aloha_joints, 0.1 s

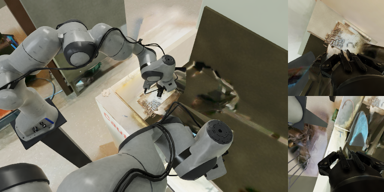R joints -9 -22 -2 -160 -2 137 58, 359 -388 162, 0 0 -100, 93 36 0, 22. L joints -21 56 -6 -88 13 140 22, 616 37 -91, -2 8 -100, 84 54 3, 20. Camera 98 -395 972, 35 39 -85, 74 -67 -1
[-0.359, 0.982, -0.103, -1.528, 0.218, 2.443, 0.388, 0.23, -0.159, -0.390, -0.039, -2.784, -0.037, 2.383, 1.020, 0.25]

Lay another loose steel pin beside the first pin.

[-0.332, 1.163, -0.108, -1.304, 0.211, 2.380, 0.451, 0.23, -0.159, -0.390, -0.039, -2.784, -0.037, 2.383, 1.020, 0.25]
